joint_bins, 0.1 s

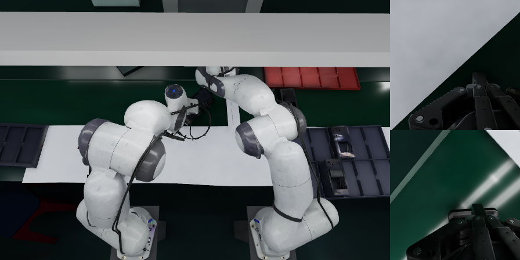R joints 23 50 -6 -80 11 125 -121, 670 -55 33, -8 6 -100, -73 -68 2, 0. L joints -30 21 7 -134 -10 160 31, 501 103 36, 7 -6 -100, 72 70 1, 1. Camera 2 39 1184, 36 0 -93, 1 -100 0

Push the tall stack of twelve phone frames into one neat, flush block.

128 128 128 128 128 128 128 0 128 128 128 128 128 128 128 1
